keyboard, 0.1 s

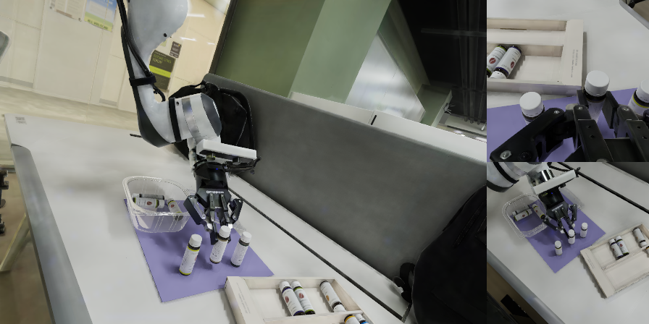R 49 273 445, 41 50 -76, -89 4 -45, 22. Camera 345, 9 24 97, 94 -34 0

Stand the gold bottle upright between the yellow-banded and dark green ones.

> f3 k1 x21
